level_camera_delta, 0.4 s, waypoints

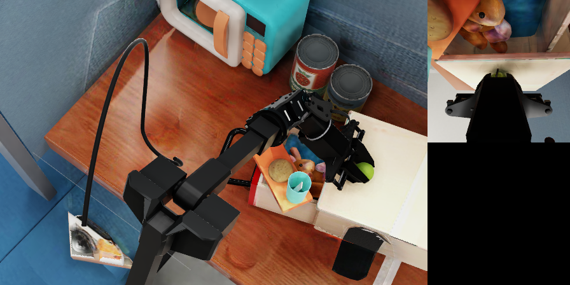R 212 786 311, 67 68 -31, 43 0 90, 19. Camera 915, 0 91 41, 100 0 0

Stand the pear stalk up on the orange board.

R500470501501500500493
